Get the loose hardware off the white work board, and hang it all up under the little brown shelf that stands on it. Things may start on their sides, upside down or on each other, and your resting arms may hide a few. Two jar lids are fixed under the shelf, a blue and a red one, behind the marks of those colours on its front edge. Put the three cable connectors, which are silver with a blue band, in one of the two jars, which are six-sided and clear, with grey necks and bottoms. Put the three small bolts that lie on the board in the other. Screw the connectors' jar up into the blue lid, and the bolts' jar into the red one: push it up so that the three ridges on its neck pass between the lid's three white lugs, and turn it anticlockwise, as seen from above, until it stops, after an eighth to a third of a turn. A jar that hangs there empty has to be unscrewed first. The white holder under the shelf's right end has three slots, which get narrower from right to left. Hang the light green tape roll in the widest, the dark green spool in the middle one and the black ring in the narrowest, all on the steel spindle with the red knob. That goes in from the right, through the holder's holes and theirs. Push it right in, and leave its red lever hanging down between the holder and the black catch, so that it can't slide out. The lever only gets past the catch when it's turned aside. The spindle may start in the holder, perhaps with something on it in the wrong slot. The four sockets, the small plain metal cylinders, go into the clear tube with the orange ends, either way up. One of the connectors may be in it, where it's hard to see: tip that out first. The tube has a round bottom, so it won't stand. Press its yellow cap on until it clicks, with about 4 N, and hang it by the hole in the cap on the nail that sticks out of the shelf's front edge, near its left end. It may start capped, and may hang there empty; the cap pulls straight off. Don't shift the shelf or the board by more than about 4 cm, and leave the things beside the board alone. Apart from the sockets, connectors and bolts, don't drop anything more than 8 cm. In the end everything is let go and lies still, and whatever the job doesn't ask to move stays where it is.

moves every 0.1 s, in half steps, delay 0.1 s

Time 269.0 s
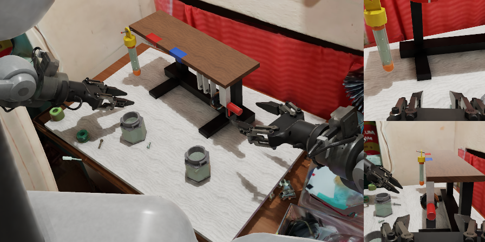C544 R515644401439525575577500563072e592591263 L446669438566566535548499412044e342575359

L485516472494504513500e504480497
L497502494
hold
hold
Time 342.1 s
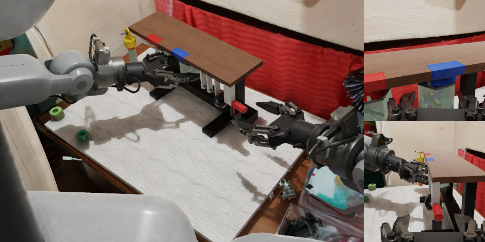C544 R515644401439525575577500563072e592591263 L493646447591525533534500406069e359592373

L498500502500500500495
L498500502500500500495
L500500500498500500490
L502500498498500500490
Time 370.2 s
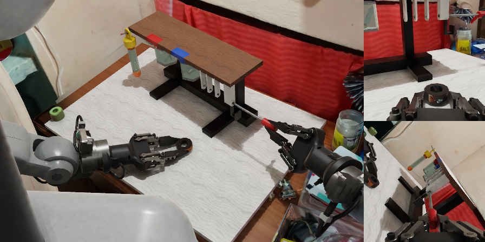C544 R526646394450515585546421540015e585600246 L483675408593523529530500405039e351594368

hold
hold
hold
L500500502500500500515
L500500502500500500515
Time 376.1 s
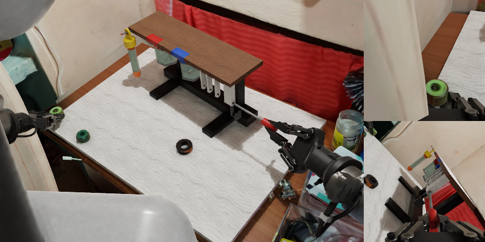C544 R526646394450515585546421540015e585600246 L395675446526559576595499468035e321591331

L503464504
L505484503
hold
hold
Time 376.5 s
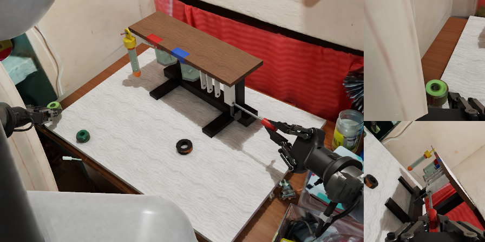C544 R526646394450515585546421540015e585600246 L395671447526558577595499468035e320590330

L515502495497502494500e501500504
L558506482490508479500e504500511
L606502465481514461500e510500521
L636492454475516448500e513500526
L648470452475516439500e513502530
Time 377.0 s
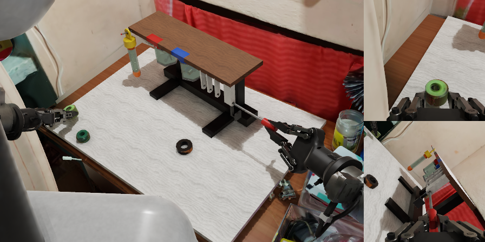C544 R526646394450515585546421540015e585600246 L415670440548558566588470462035e322590333

L642448455479514437500e515502530
L618436465482510442500e513502526
L585442477486508454500e512502522
L549460489493504471500e509500515
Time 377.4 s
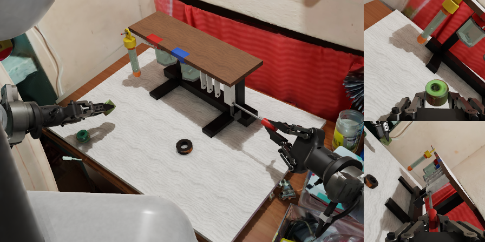C544 R526646394450515585546421540015e585600246 L441658432575539553562431463035e324591337

L516484499498500490500e503500506
hold
hold
hold
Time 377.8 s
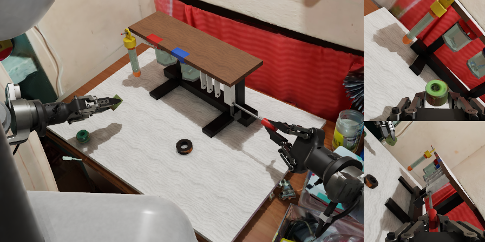C544 R526646394450515585546421540015e585600246 L443656432577536553559428463035e326591341

hold
L521500494497504494500e506502513
L573496477488512480500e526506542
L633490457479520463500e552514576
L670484440471524450500e576524598
L681478434466522445500e595536605
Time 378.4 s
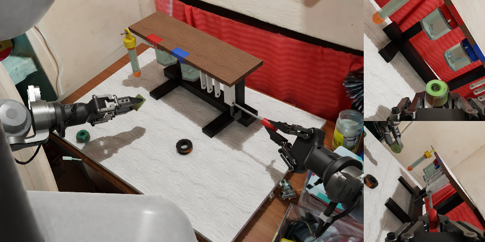C544 R526646394450515585546421540015e585600246 L468651423590521538533411469035e335594352

L670474438466518445500e606544597
L645476446469512451500e605546581
L607484461475506462500e589540558
L563492477484502476500e556526533
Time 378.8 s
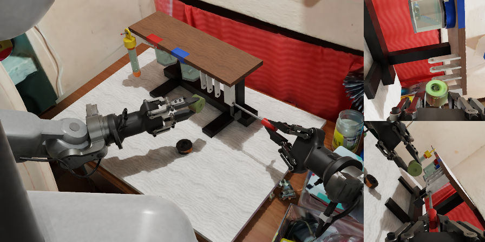C544 R526646394450515585546421540015e585600246 L498644411596493527496401488035e352601368

L521502494495500493500e522512512
L501504504
L497502505
L499502504
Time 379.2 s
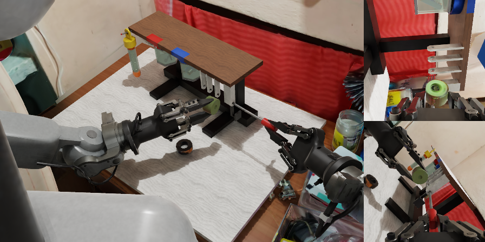C544 R526646394450515585546421540015e585600246 L501644410596490527492401491035e358603371

hold
L503502504
L507500505
L509500507500498500500
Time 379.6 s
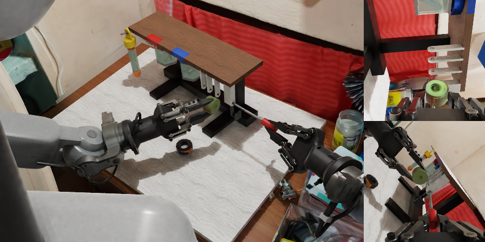C544 R526646394450515585546421540015e585600246 L502644411596490527492401491035e358603371

L507500507
L505502505
L503502508
L504500510e502512498
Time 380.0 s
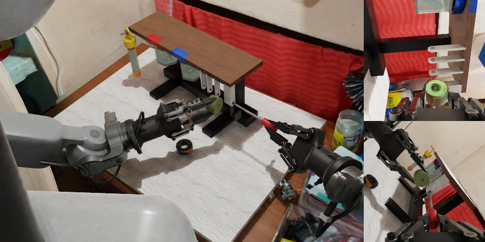C544 R526646394450515585546421540015e585600246 L503644412595490528492401491035e359604372

L505500507e502514498
L503500506
hold
L502502500
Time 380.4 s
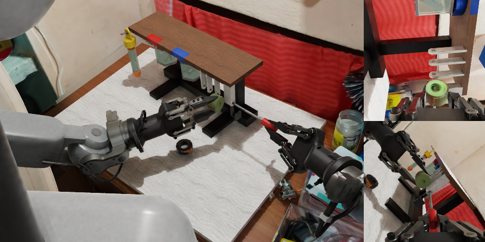C544 R526646394450515585546421540015e585600246 L504644412595490528492401491035e359605372

hold
L502500502
L503500504500504500500
L505500505500508500500
L505498505502508500500
L503498506502512500500
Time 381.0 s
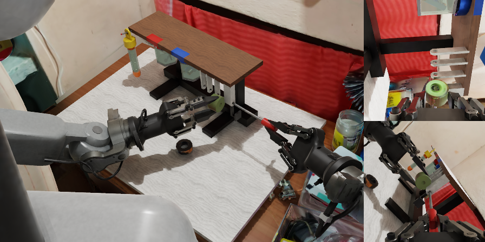C544 R526646394450515585546421540015e585600246 L504645413596490525492401492035e360605372

L503498506500518500500
L503498508502518500500
L503500508502514500500
L501502506502508502500
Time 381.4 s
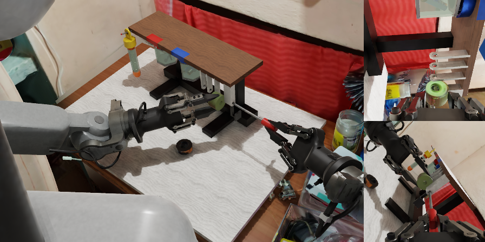C544 R526646394450515585546421540015e585600246 L505644414599489513490401493035e363604374

L501502504
hold
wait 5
L505500505
L510500508498498498500
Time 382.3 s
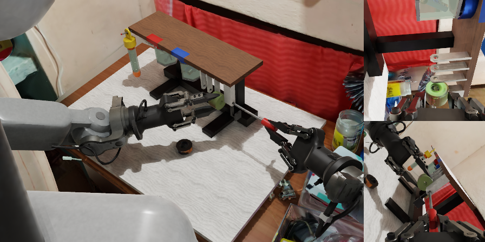C544 R526646394450515585546421540015e585600246 L505645414599490511491401492035e364604374

L510498508
L505500505
L505500505
L505500507
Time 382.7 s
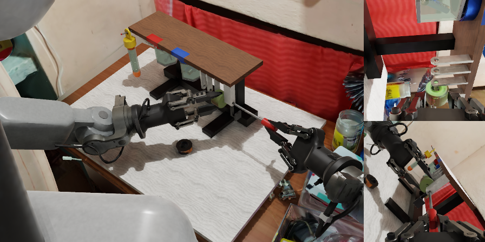C544 R526646394450515585546421540015e585600246 L506644415599490512490401493035e366604375

L508500509
L508500509
L505500505
hold
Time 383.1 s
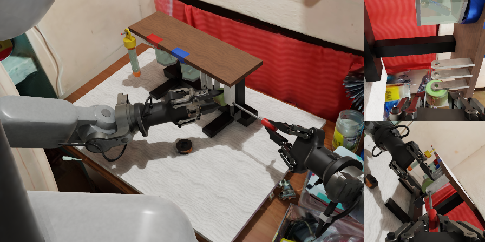C544 R526646394450515585546421540015e585600246 L508644416599490512490401493035e367605375

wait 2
R495500505
R490500510
R486500515
R486500515
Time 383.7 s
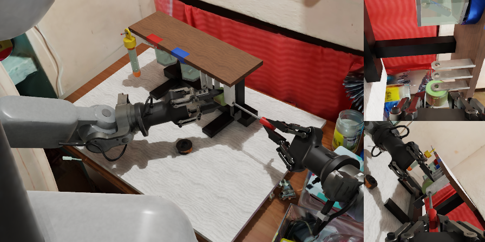C544 R525646395450515586546421540015e586600248 L508644417599489512490401493035e367605375

R491500508
R491500508
R492500510
R490500510
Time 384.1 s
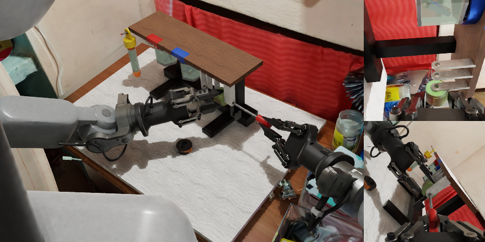C544 R523646397450515586546421540015e587600251 L508644417599489512490401493035e367605375

R490500510
R490500510
R490500510
R493500505
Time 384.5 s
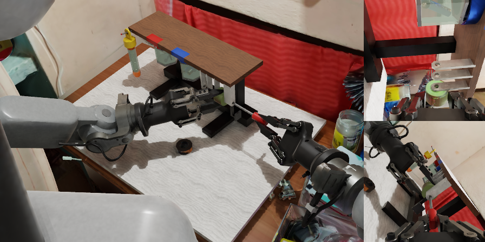C544 R522646399450515586546421540015e588599253 L508644417599489512490401493035e367605375

hold
hold
hold
L500500498500498500514
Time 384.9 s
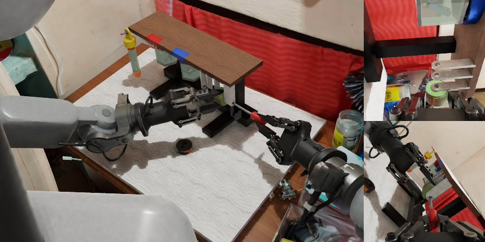C544 R521646399450515585545421540015e589599254 L508644417599489512490401493035e367605375

L500500498500498500510
L499500496500500500506
hold
L493500493
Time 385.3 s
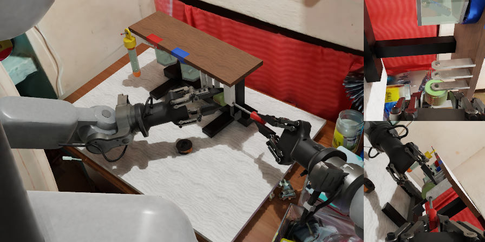C544 R521646399450515585545421540015e589599254 L508644417599489513490401493045e366605375

L488500490
L488500488
L490500488
L492500489
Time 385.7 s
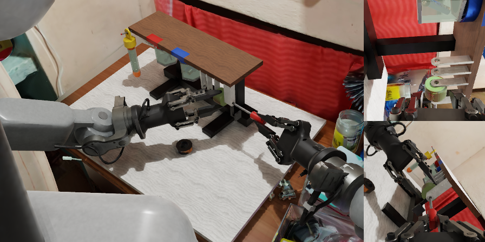C544 R521646399450515585545421540015e589599254 L506644415599490513490401493045e365605374

L492500491
L492500491
L490498492
L495498493
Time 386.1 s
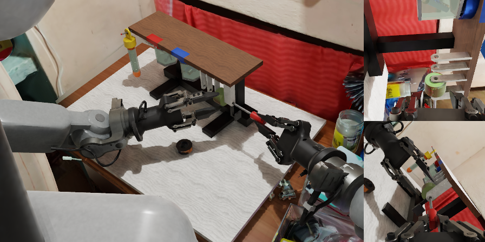C544 R521646399450515585545421540015e589599254 L504645414599490513490401493045e363604374

L497498496
hold
hold
L495502497e498498498
L487504498509500503500e491496495
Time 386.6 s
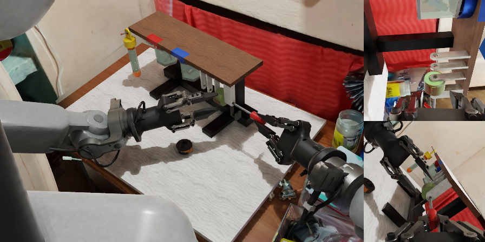C544 R521646399450515585545421540015e589599254 L504644413599489513490401493045e362604373

L474508502516500507500e480492491
L461508507520500511500e469488487
L447512511527500514500e462484480
L437516511531500517500e455482475
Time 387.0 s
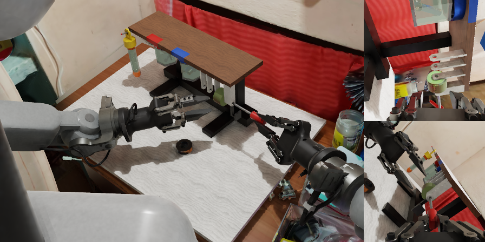C544 R521646399450515585545421540015e589599254 L496647414599495511498402478045e357602370

L427518513536498518500e450478470
L419520514538498520500e445478465
L411524513541500523500e442478459
L403524515543498525500e441476453
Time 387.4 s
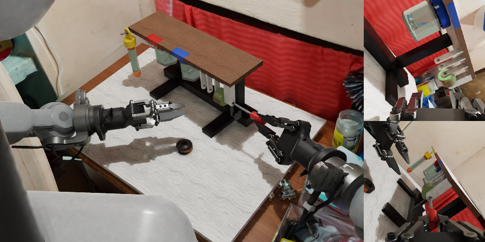C544 R521646399450515585545421540015e589599254 L480652416599508512512413452045e346598363

L397522516545498527500e440476447
L393524514543500527500e444480445
L391522515543500527500e445482442
L391524513543500527500e449482438
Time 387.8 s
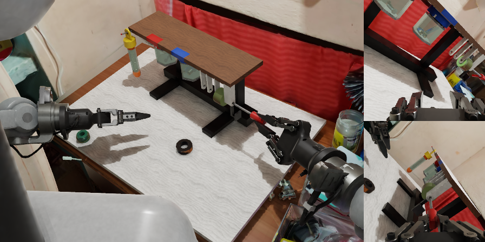C544 R521646399450515585545421540015e589599254 L457658419596523517528438426045e334594352

L392522511541500527500e453486437
L394520510537500528500e457488436
L400516509535500526500e461490438
L408514506533500525500e467492441
